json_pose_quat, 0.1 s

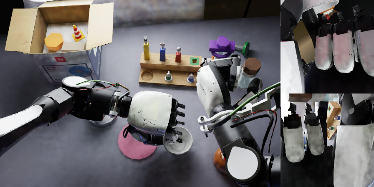R 475 -191 145, 46 -53 -71, -75 -66 0, 26, tips 40 97 67, 43 45 73, 22 73 5, 37 71 -9, 48 71 -25. L 368 -11 29, -72 -20 -66, -5 -94 34, 1, tips 45 -84 65, 44 -55 68, 22 -72 11, 34 -72 -3, 47 -70 -18. Camera 136 -7 712, 47 7 -88, 1 -100 -8
{"right": {"position": [0.475, -0.191, 0.145], "rotation": [0.156, 0.841, -0.384, 0.348], "gripper": 0.026, "thumb": [0.040, 0.097, 0.067], "index": [0.043, 0.045, 0.073], "middle": [0.022, 0.073, 0.005], "ring": [0.037, 0.071, -0.009], "little": [0.048, 0.071, -0.025]}, "left": {"position": [0.368, -0.011, 0.029], "rotation": [0.149, 0.908, -0.089, -0.382], "gripper": 0.001, "thumb": [0.045, -0.084, 0.065], "index": [0.044, -0.055, 0.068], "middle": [0.022, -0.072, 0.011], "ring": [0.034, -0.072, -0.003], "little": [0.047, -0.070, -0.018]}}

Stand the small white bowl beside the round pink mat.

{"right": {"rotation": [0.157, 0.841, -0.384, 0.347], "gripper": 0.018}, "left": {"position": [0.369, -0.010, 0.028], "rotation": [0.149, 0.908, -0.088, -0.382], "gripper": 0.000}}
